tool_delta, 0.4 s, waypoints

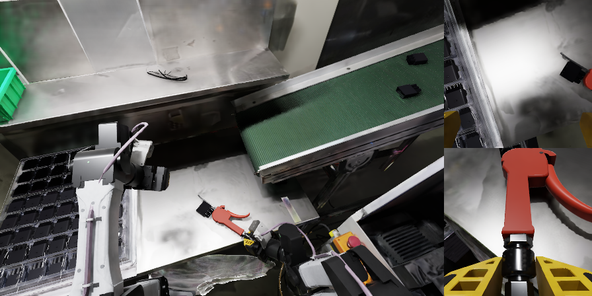R 95 818 266, -71 50 50, 57 0 82, 24. L -225 540 342, 2 89 45, 100 1 -7, 94. Camera 841, 0 76 65, 100 0 0

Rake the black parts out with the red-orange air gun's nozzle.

R511465507513502491476 L500500500
